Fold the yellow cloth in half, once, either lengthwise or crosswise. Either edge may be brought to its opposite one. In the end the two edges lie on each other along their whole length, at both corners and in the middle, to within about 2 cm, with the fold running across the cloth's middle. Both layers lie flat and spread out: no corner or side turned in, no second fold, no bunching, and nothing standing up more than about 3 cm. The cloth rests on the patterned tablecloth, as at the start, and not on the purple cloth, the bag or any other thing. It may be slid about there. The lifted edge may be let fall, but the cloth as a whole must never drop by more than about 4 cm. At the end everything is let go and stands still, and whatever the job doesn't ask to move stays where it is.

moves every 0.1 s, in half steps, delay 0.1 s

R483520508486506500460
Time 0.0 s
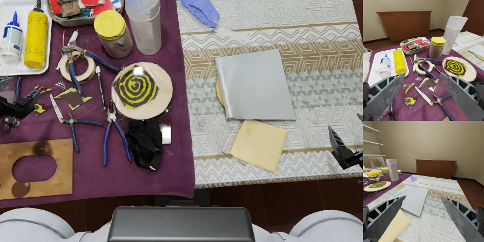C576 R600661289464526590593500538079e587615170 L401665315530560575593499464079e398620191

R464540516472514501460
R448544514468512500472
R446542512468512500491
R448542512468512500500
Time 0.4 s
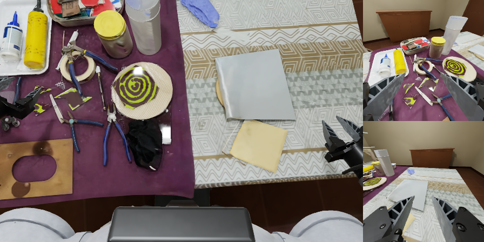C576 R593670292474546585596507525037e586614169 L401665315530560575593499464079e398620191

R444540509470512500500
R446538510470512500500e497524510
R444534509470512500500e498536518
R446530512472514501500
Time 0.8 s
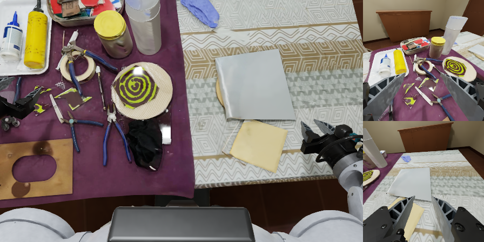C576 R584680293484566573599511512036e586618171 L401665315530560575593499464079e398620191

R442530509471514503500
R442528509472512501500
R443526507472512501500
R442522509471514503500e478572552
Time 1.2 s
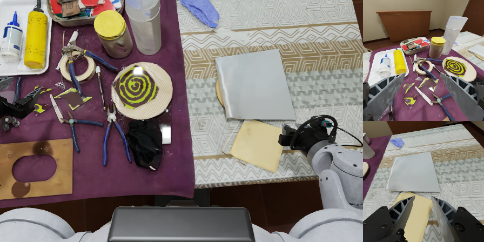C576 R574689292492583556599511499036e585628178 L401665315530560575593499464079e398620191

R440520509473516503500e514548564
R441520507474512501500
R442524499470510500500
R442524499468512500500e501552589
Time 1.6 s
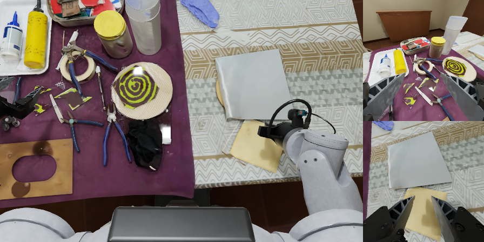C576 R564694291496593537598511484036e585639191 L401665315530560575593499464079e398620191

R439520501468512500500e492550594
R445516503470512498500
R453510506478510499500
R473508505482506496500
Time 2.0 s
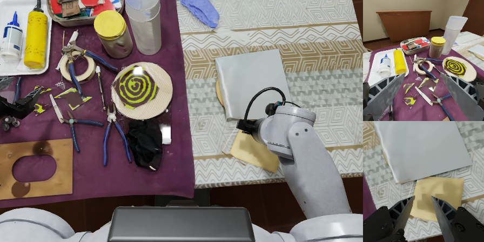C576 R550699289496599516595508471036e590643209 L401665315530560575593499464079e398620191

R499502506493500493500e567454577
R503500508495500493500
R490504499490504497500
R486504502490504499500e521476557
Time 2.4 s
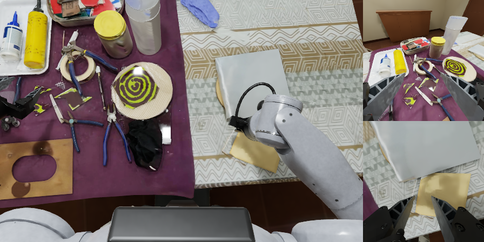C576 R548700289499600508595504469036e601637223 L401665315530560575593499464079e398620191

R492502503492502499500e520476551
R497500506496502498500
R496500503496502498500
R490502499494504499500e508486535
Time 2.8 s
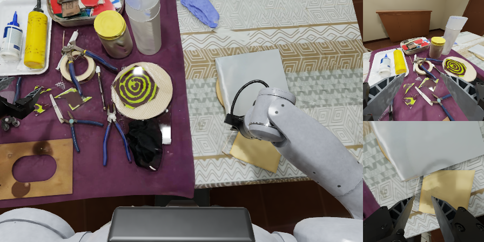C576 R546700288499600503594502467036e603634231 L401665315530560575593499464079e398620191

R492502501494504499500e508484535
R498502504
R500500504
Re503494510
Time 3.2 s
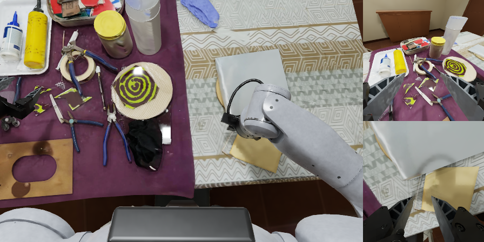C576 R544701288499600501594501465036e604632236 L401665315530560575593499464079e398620191

Re503494508
hold
hold
hold
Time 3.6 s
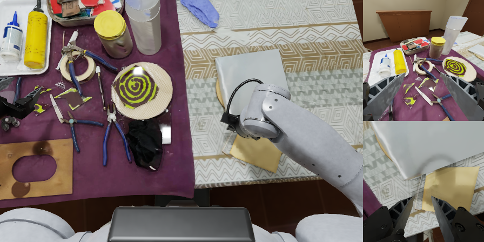C576 R544701288500600501594501465036e604631236 L401665315530560575593499464079e398620191

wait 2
R500506500
R500510498
R500512498e510484517
R498508498e513476522
R506504503
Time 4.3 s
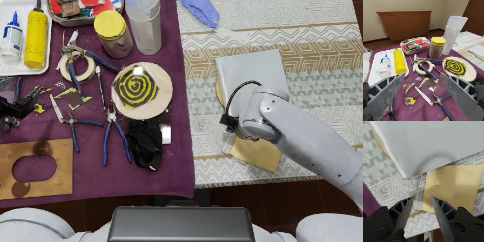C576 R544703288499600500594501465036e605630237 L401665315530560575593499464079e398620191

R504506502
R502512498498500500500
R502508498e506484519
R498508498e507480521
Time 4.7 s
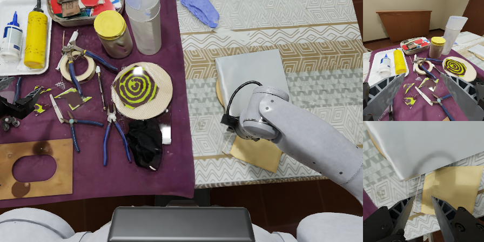C576 R544705287499600499594501465036e606628239 L401665315530560575593499464079e398620191

R505506505
R502510502
R500506500
R498508500e502490514
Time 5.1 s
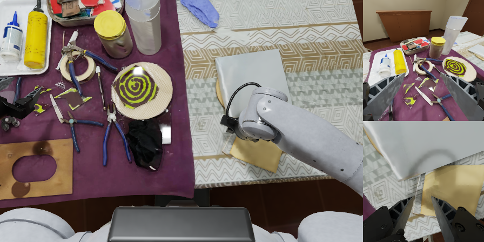C576 R545706288500600499594500465036e607626241 L401665315530560575593499464079e398620191

R498510498e504488517
R504510502
R502506502
R500506502
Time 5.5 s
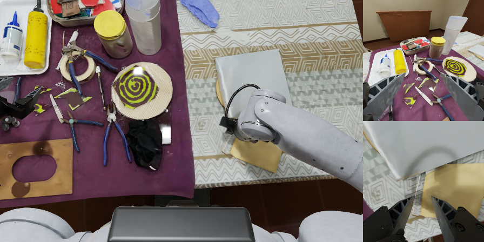C576 R544708287499600499594500465036e607625243 L401665315530560575593499464079e398620191

R498508502
R498508500e500490514
R498510498e502490514
R500500500
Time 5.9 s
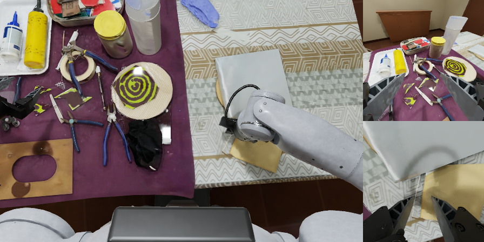C576 R544709288500600500594500465036e607624244 L401665315530560575593499464079e398620191

R500500500
hold
hold
hold
R500502500500500500463
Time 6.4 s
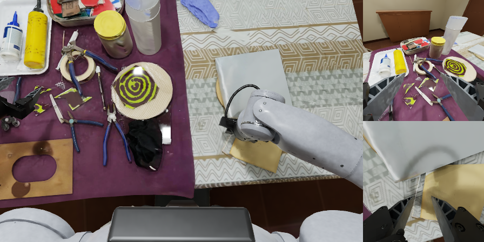C576 R544709288499600499594500465036e607624244 L401665315530560575593499464079e398620191

R500502500500500500463
R496502498500500500478
R499502496500500500492
R498500498500500500492
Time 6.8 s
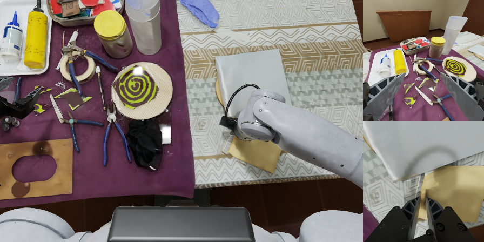C576 R544709288500600500594500465009e607623244 L401665315530560575593499464079e398620191

R498500498500500500492
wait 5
R496492485500486500492
R491484473500474500492
R494480471500472500492
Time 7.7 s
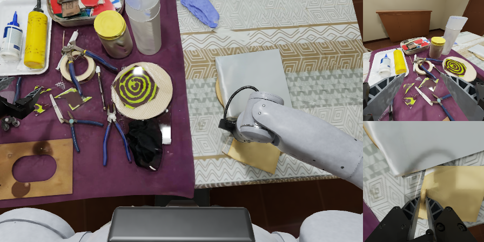C576 R543707284500600499597500474009e608622244 L401665315530560575593499464079e398620191

R497480473500472500492
R508466483504482513492
R519450492507492527492
R543448497505498529492
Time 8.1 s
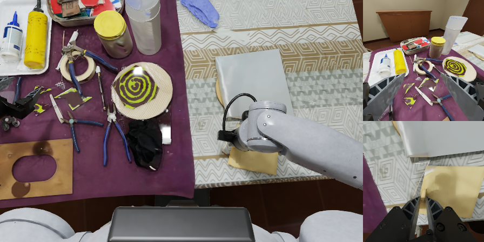C576 R542701280488599501599512488009e613614239 L401665315530560575593499464079e398620191

R553452498505500527492
R563460500505502529492
R569466498505502529492
R581478498505504527492
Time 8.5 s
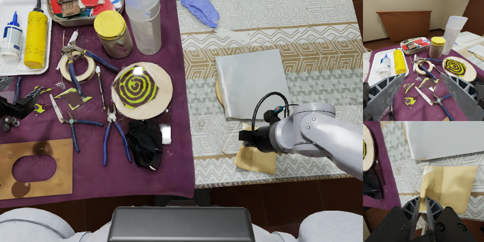C576 R549692279463593503592538490009e620594229 L401665315530560575593499464079e398620191

R579484496505504527492
R582498492503504529492
R579506494502502531492
R577516493502502531492
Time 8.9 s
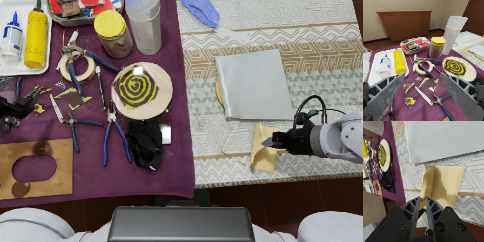C576 R562690278440580506580560492009e621583223 L401665315530560575593499464079e398620191

R571524495502504531492
R559532497503504529492
R543534497501502524492
R532530500502502520492
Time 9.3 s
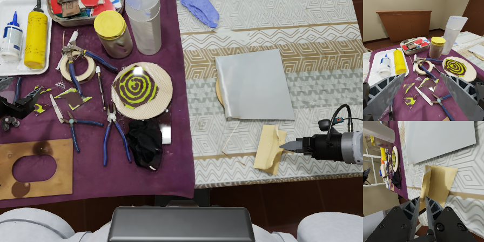C576 R573694276424565508564576492009e621588225 L401665315530560575593499464079e398620191

R518518502501502510492
R514516502501500508492
R512514503503500512492
R514518504501502510492
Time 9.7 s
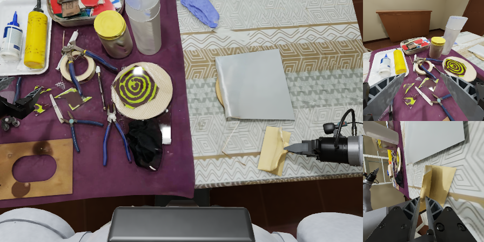C576 R576697276419557509557582493008e621595227 L401665315530560575593499464079e398620191

R510516503501500508492
R508512503503500506492
R508510503501502506492
R508510501501500506492
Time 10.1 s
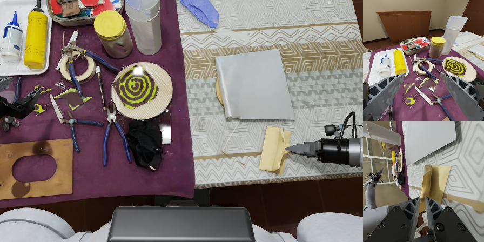C576 R577700276415552510552585493008e620601229 L401665315530560575593499464079e398620191

R508510503501500506492
R505508505
R503504504
R502500502
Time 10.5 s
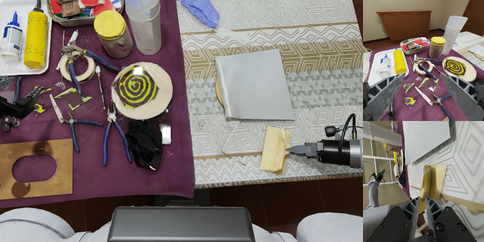C576 R578701275414550510550587493008e619604229 L401665315530560575593499464079e398620191

R504500502
R504500502
R502500502
hold
